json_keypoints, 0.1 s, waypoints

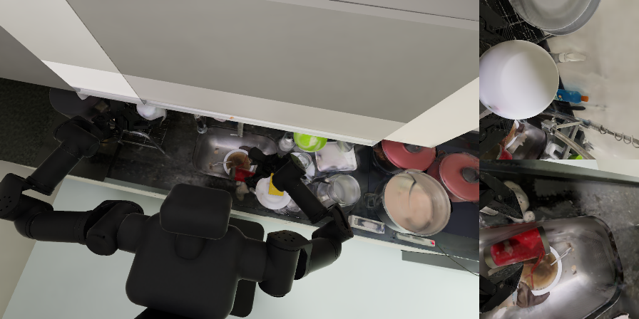R 353 -87 198, -4 56 -83, 97 -17 -16, 78. L 492 344 426, 70 -49 -52, -56 -83 4, 86. Camera 60 -113 1340, 29 6 -95, 20 -98 0
{"right": {"points": [358.1, -153.7, 297.5, 305.3, -79.0, 205.8, 400.6, -95.2, 190.0]}, "left": {"points": [407.8, 402.8, 487.9, 462.4, 299.7, 428.0, 521.2, 387.5, 423.9]}}

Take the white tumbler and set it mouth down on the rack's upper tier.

{"right": {"points": [365.1, -142.7, 290.8, 302.0, -91.1, 188.7, 404.9, -96.4, 175.2]}, "left": {"points": [430.3, 449.8, 488.5, 493.9, 358.6, 424.5, 540.8, 435.7, 424.9]}}
